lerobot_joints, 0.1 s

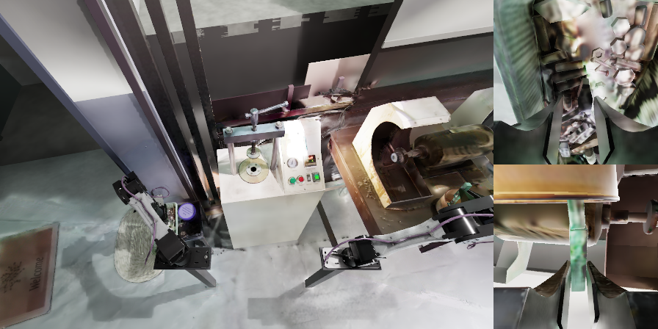R joints -83 130 97 -47 -57 104, 215 -751 104, 84 0 -54, 1 100 1, 16. L joints 42 175 84 9 5 27, 256 545 -351, 17 4 -98, 24 -97 0, 34. Camera -193 48 959, 53 2 -84, 1 -100 -2
{"right_j1.pos": -83.3, "right_j2.pos": 129.6, "right_j3.pos": 97.4, "right_j4.pos": -46.8, "right_j5.pos": -56.7, "right_j6.pos": 103.6, "right_grip.pos": 19, "left_j1.pos": 41.9, "left_j2.pos": 174.6, "left_j3.pos": 83.9, "left_j4.pos": 9.4, "left_j5.pos": 4.7, "left_j6.pos": 27.5, "left_grip.pos": 39}

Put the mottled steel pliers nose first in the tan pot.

{"right_j1.pos": -82.9, "right_j2.pos": 129.8, "right_j3.pos": 95.5, "right_j4.pos": -44.3, "right_j5.pos": -55.6, "right_j6.pos": 103.9, "right_grip.pos": 0, "left_j1.pos": 41.1, "left_j2.pos": 175.1, "left_j3.pos": 83.9, "left_j4.pos": 9.5, "left_j5.pos": 4.4, "left_j6.pos": 26.2, "left_grip.pos": 39}
